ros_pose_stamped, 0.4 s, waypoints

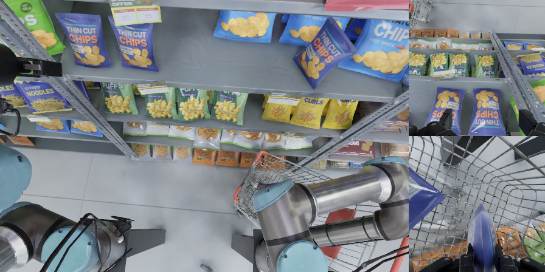R 252 -373 -637, 19 36 -91, 15 91 39, 29. L 373 329 307, 45 -1 -89, 1 100 -1, 87. Camera 75 -41 840, 31 2 -95, 6 -100 0
right_pose: {position: {x: 0.2520, y: -0.3729, z: -0.6369}, orientation: {x: 0.095, y: 0.973, z: 0.193, w: 0.079}}
right_gripper: {position: 0.0292}
left_pose: {position: {x: 0.3727, y: 0.3289, z: 0.3069}, orientation: {x: 0.001, y: 0.973, z: -0.007, w: 0.232}}
left_gripper: {position: 0.0872}

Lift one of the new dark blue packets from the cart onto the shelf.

right_pose: {position: {x: 0.2851, y: -0.4467, z: -0.5116}, orientation: {x: -0.077, y: 0.976, z: 0.198, w: 0.040}}
right_gripper: {position: 0.0000}
